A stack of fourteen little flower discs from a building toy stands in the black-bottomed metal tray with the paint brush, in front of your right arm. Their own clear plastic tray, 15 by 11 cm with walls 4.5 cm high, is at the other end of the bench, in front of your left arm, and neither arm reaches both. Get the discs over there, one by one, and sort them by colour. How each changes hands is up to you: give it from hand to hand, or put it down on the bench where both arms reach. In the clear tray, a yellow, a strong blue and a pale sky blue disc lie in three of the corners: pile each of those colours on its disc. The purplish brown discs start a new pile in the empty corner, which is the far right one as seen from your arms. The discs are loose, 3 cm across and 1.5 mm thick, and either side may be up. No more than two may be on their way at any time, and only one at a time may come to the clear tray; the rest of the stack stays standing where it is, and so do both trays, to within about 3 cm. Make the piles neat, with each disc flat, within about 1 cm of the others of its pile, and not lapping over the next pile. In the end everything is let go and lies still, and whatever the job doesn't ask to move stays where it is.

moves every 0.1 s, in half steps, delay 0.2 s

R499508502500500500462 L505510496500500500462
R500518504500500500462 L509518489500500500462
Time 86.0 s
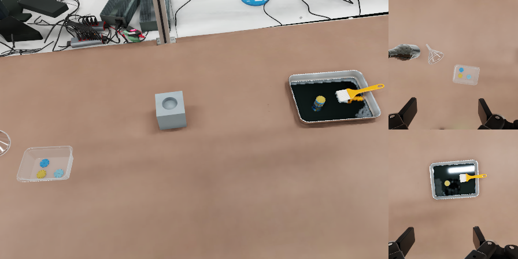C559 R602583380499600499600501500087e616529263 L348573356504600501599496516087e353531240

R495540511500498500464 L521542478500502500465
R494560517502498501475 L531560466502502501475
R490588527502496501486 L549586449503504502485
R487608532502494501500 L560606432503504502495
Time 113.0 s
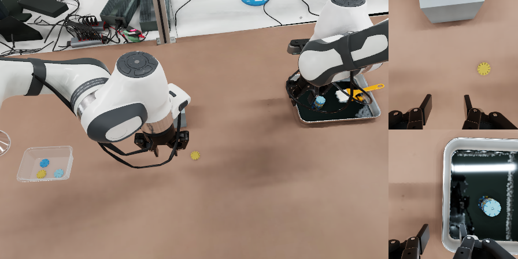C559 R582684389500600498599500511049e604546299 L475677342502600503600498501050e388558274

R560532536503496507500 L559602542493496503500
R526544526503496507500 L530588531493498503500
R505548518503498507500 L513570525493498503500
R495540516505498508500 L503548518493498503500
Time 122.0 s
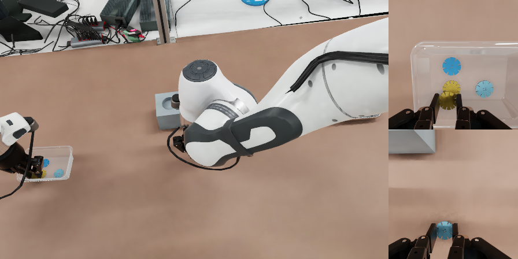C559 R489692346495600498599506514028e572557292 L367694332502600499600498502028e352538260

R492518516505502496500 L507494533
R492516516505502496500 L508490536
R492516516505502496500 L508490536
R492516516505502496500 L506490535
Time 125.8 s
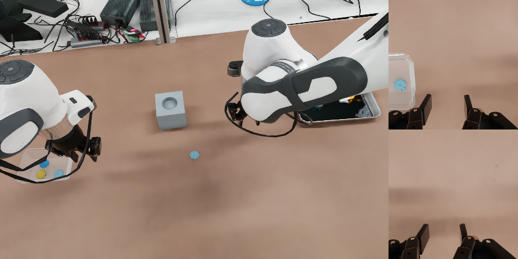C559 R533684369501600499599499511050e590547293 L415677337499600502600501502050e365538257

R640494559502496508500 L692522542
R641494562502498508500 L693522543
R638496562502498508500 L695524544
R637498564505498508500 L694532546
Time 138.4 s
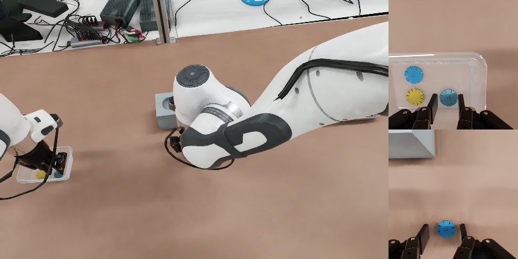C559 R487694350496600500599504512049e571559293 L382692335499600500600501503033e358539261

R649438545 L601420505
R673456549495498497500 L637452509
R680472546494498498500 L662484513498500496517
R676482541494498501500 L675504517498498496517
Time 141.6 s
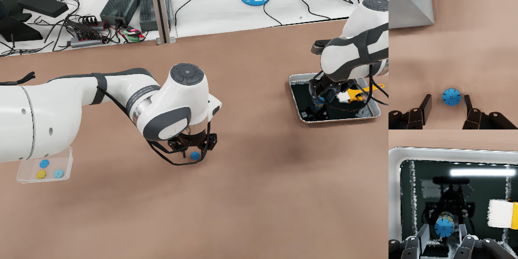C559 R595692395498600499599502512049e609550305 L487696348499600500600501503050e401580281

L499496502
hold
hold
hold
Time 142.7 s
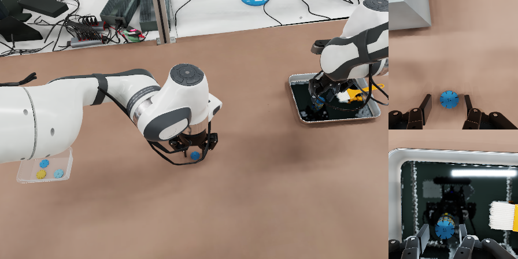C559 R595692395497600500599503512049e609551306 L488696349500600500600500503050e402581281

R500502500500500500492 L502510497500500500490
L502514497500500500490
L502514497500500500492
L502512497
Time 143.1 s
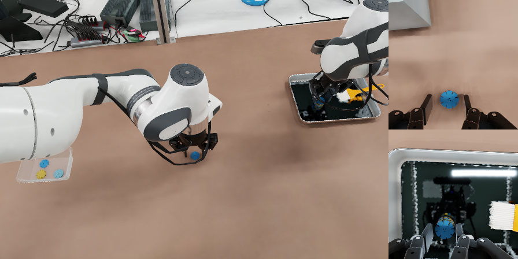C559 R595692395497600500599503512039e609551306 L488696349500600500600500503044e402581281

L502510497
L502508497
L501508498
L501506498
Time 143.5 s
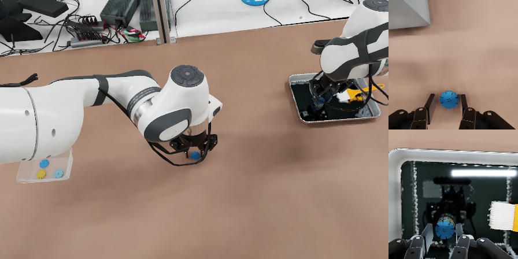C559 R595693395497600500599503512039e609551306 L488697348500600500600500502040e402581281

hold
hold
hold
hold
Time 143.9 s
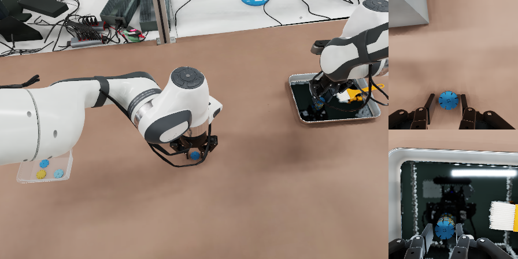C559 R595693395497600500599503512039e609551306 L488698348500600500600500502040e402581281

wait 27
R500498500
hold
hold
hold
hold
hold
hold
hold
hold
hold
R500500500500500500489 L500500500500500500484
R500500500500500500489 L500500500500500500484
R500500500500500500490 L500500500500500500486
hold
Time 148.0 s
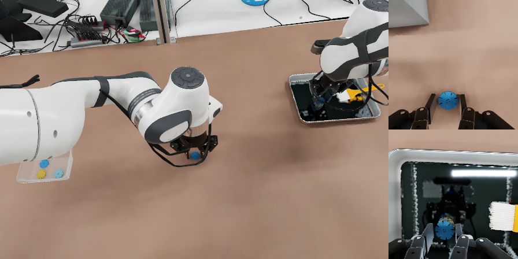C559 R595693396497600500599503512033e609551306 L488698348500600500600500503033e402581281

hold
hold
R500490500 L498492499497500501482
R500480500 L498480499
R490458496 L494452498
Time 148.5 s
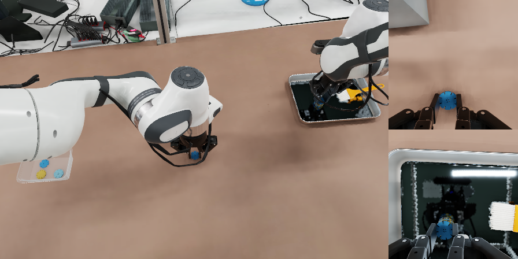C559 R595693396497600500599503512028e609550305 L488698348500600500600500503027e402581281

R481438488 L489426498
R445440467 L455404493
R413448447 L420394487
R383466427 L372414478
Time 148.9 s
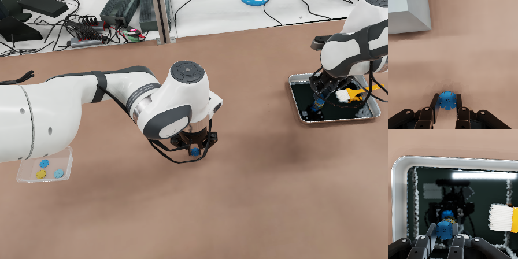C559 R592687397496600501599504513028e608549303 L488691350500600502600500503027e399576280

R367482415495502497500 L336438471493502500490
R366492409496504495500 L316466465494504498490
R372496414496504495500 L311484462493504496490
R379496418499504494500 L314494457494504494490
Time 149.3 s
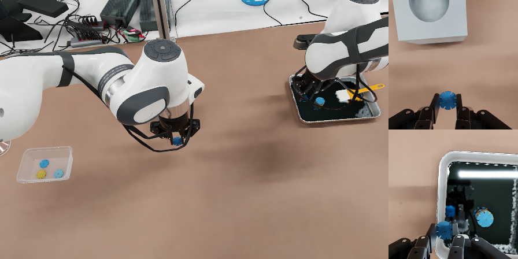C559 R575684390495600501599505514028e605546299 L472680352498600502600502505027e392565278

R380494424500504493500 L319496456496504495490
R381494426502504494500 L323494458496506495490
R380494428502504494500 L329490460499506494490
R379494430502504494500 L331488463499506494490
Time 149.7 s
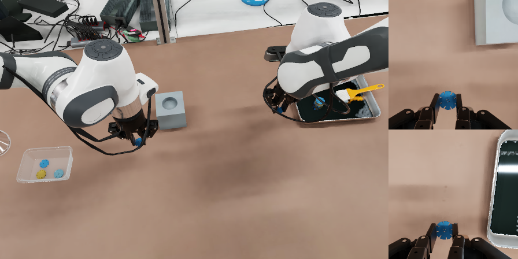C559 R550684378495600499599505514028e597545295 L440680350497600500600503505027e377551273

R378494434502504494500 L331488468499504494490
R375496439503504495500 L331488471499504494490
R373500443502504494500 L332490473502504494490
R372504444502504494500 L333490476502506494490
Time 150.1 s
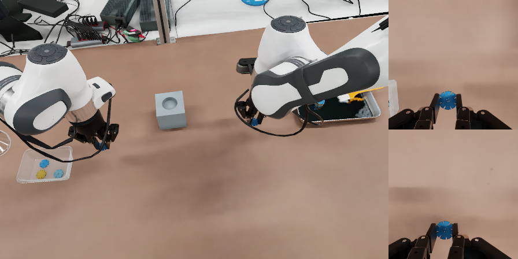C559 R529682367494600499599506514028e591546292 L414680348498600499600502505027e367544266

R372508444500504493500 L334492477502506494490
R371516446500504493500 L336492478502506494490
R370522448500504493500 L339494480503504495490
R384536455500504493500 L370520484503504495490
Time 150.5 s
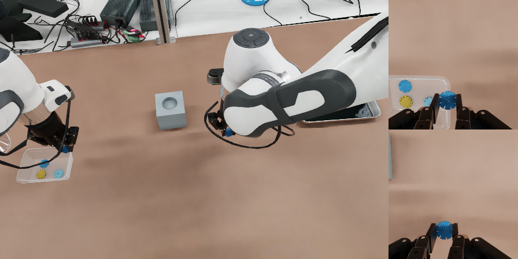C559 R511681358494600500599506514028e584547290 L390680347498600499600502504027e360539261

R399548462500504493500 L404546486503504495490
R428558475501504491500 L454566490502506494490
R451564488501504491500 L487578494500506496490
R474560500501504491500 L506572502500506496490
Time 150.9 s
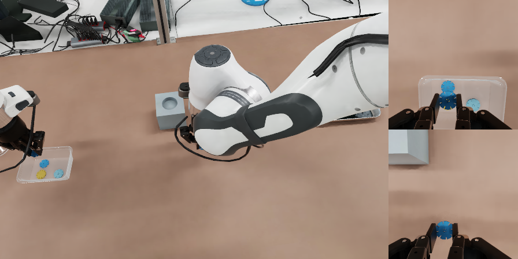C559 R493685349493600499599507514028e576553290 L368682345498600499600502505027e355538259

R488550507503504492500 L510562506502506497490
R496538510503504492500 L509544508
R499526509504504493500 L505530510
R499516509504504493500 L505518510
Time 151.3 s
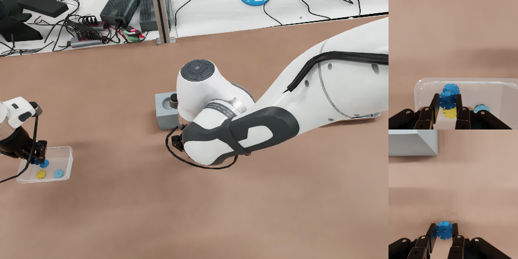C559 R488693347495600497599506514028e571558293 L367692343500600499600500504027e353541264

R500510507506504494500 L504510512
R501508506506504494500 L504508512
R504508505506502494500 L505506510
R504508505505502496500 L505506510
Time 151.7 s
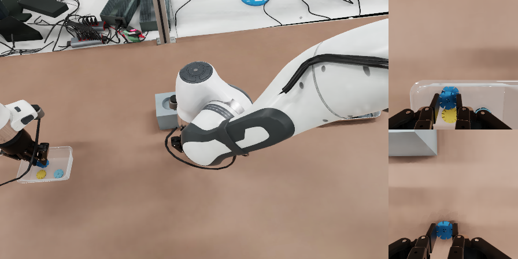C559 R488694348495600497599505513028e570560293 L367694343500600499600500504027e353542266

R501508503 L505506510
R501506503 L504508509
R499504502 L502506508
L501504506
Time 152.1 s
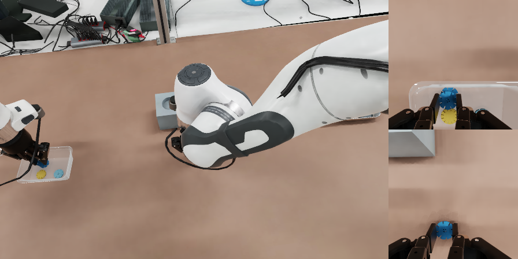C559 R488695348497600499599504513028e570560293 L368694343500600500600500503027e353542266

L500502504
hold
hold
hold
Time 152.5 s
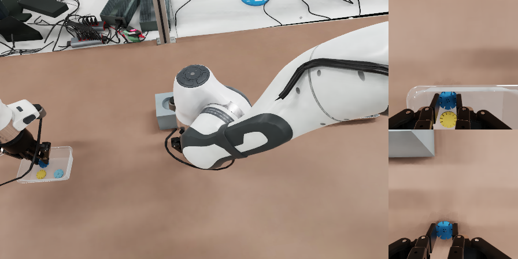C559 R488695348497600500599503512028e569560293 L368695344500600500600500503027e353543267

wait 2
R499504502 L499504497
R499510502 L499510497
R499510502 L500512496
R499510502 L500512496
R499506502500500500522 L501508498500500500514
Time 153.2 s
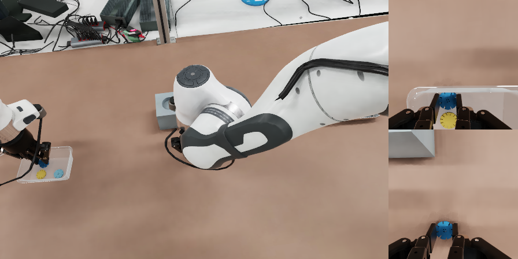C559 R488696348497600500599503512028e569561293 L368695344500600500600500503027e353543267

R498502503500500500522 L501504498500500500507
R498490503500500500520 L500490500500500500507
R501480503500500500510 L500478500
R511458505 L500450500
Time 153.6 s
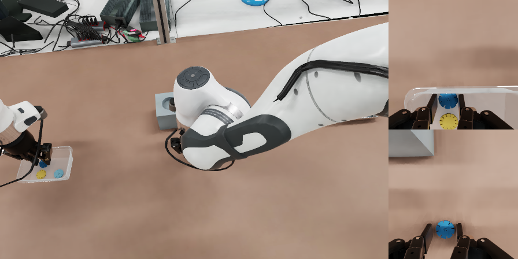C559 R488696348497600500599503512044e569561293 L368696344500600500600500502034e353543268

R525438506 L500422496
R562426518 L527396491
R599420527 L556382486
R638436533496498495500 L605406484
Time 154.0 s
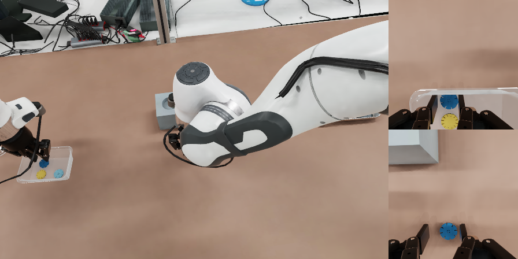C559 R487692352495600502599505511050e571559293 L368690346500600502600500502034e354541264

R663452535493498496500 L641438483
R672470532493496496500 L667470483494496498516
R670480528492496497500 L676490484493494500516
R662486525493496500500 L673498492493492500514
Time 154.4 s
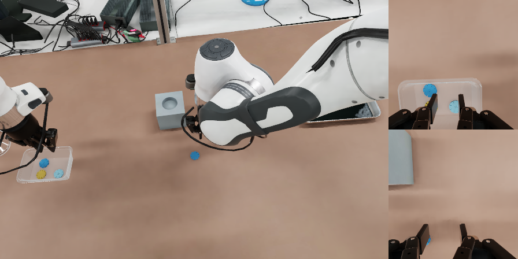C559 R503685361497600503599503511050e578553293 L382679347500600503600500500035e358538258

R654488527493496503500 L669502499493492500500
R650488529495498504500 L666506504494494501500
R647488530497498505500 L664506507493494503500
R646486532497498505500 L665506508493494503500
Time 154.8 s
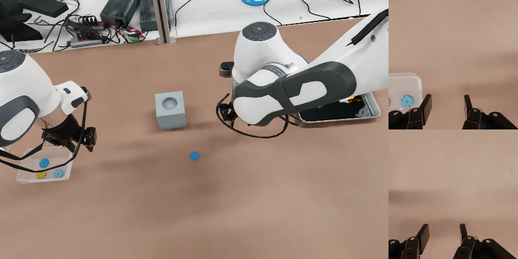C559 R529685371499600501599501511050e588548295 L413678345501600503600499500050e366540262

R643486532497496505500 L667504509493494503500
R642486534497496505500 L669504511493494503500
R639488534498496506500 L671504512494494501500
R638488536498498506500 L669506513496492502500
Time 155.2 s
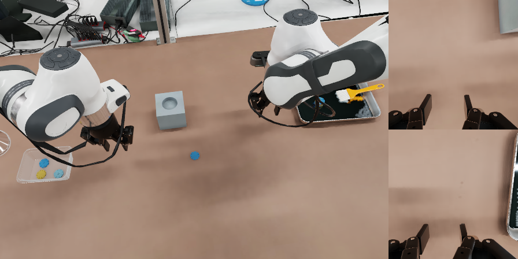C559 R552684380499600500599501511050e596546296 L439678346501600502600499499050e375547268

R638490536498498506500 L671506514496492502500
R636490537498498506500 L671516514495492504500
R634490538498496506500 L670524516495494504500
R618500535498496506500 L645550519495494504500
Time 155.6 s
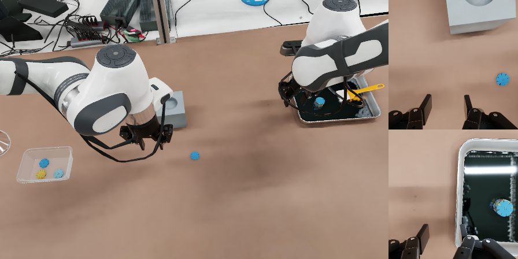C559 R575684389499600500599501511050e603546298 L465678346502600502600498500050e386556273

R602508534498496506500 L619570521496492502500
R565528525497496505500 L576582522496492502500
R537546516497496505500 L545582522496492502500
R511550509497498505500 L521564518498492503500
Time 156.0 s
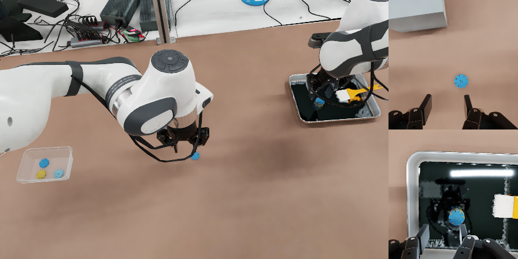C559 R594684394499600501599501511050e608547301 L485686346502600501600498499050e397569277

R497548505498498506500 L509544515498492503500
R492534505498498506500 L506524513499494502500
R491522504500498507500 L504510509499494502500
R491510504501498506500 L502502508499494502500
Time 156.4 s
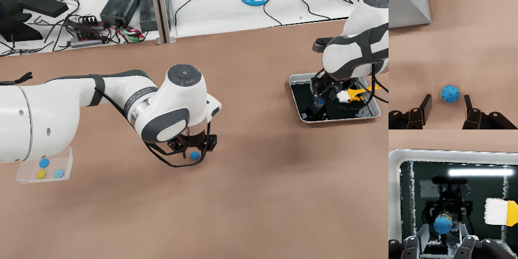C559 R596692395500600499599500511050e609550305 L487696347501600500600499500050e401578280

R492502502501498506500 L501496506499494502500
R493500500500498504500 L500496504499494502500
R493500500498498506500 L499494502499494502500
R491500499498498506500 L499496502499494502500
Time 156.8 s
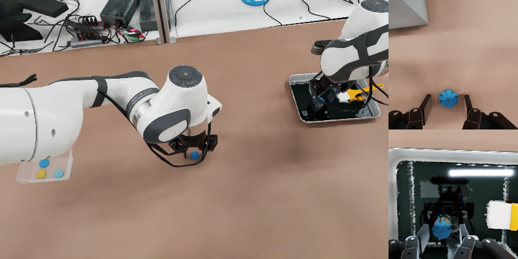C559 R596693396499600500599501511050e609551306 L488697348501600500600499500050e402580280

R494500498 L497496501
R497500498
hold
hold
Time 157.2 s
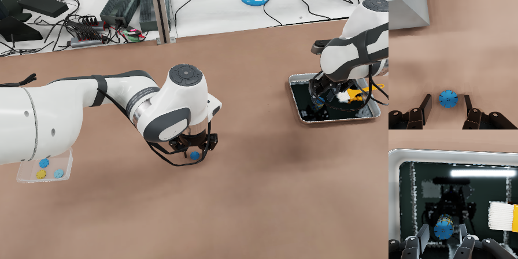C559 R595693396498600500599502512050e609551306 L488697348501600500600499502050e402580280

hold
hold
hold
hold
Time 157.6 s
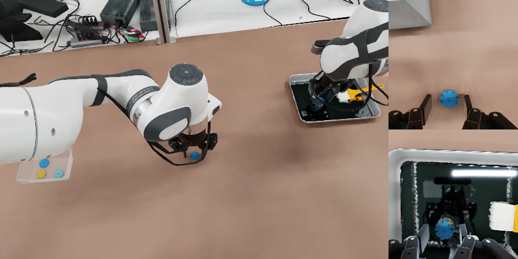C559 R595693396497600500599503512050e609551306 L487697348500600500600500503050e402580280

hold
R498500499500500500490 L503504499
R500502500501500498490 L503508499
R500502500501500498491 L503510499500500500490
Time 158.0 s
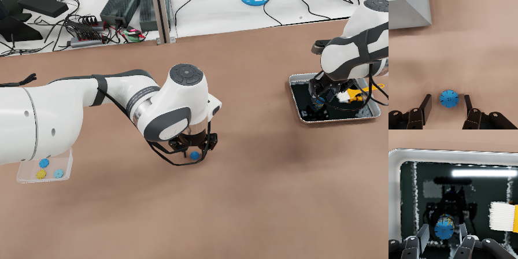C559 R595693396497600500599503512049e610551306 L487697348500600500600500503050e402580281

L503512499500500500490
L502508501500500500492
L502506501
hold
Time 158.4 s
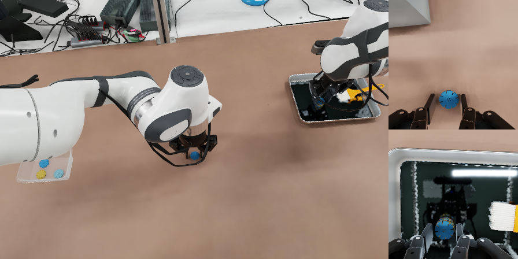C559 R595693395497600500599503512039e610551306 L487698348500600499600500503040e402581281

hold
hold
hold
hold
hold
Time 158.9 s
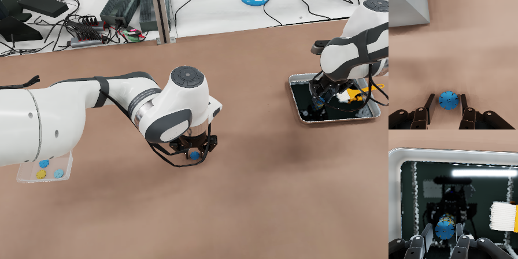C559 R595693395497600500599503512039e609551306 L488698348500600499600500503040e402581281

R503500502
R503500502
hold
R503500499500500500489 L502500501500500500484
R501500498499500502489 L502500501500500500484
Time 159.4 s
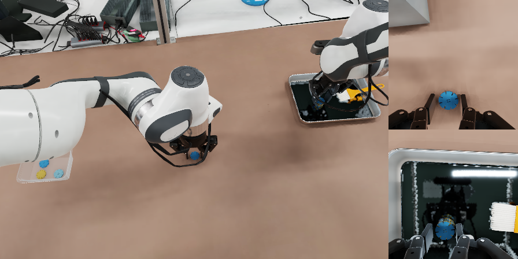C559 R595693396497600500599503512039e609551306 L488698348500600499600500503040e402582281

R499500497499500502491 L502500501500500500486
hold
hold
hold
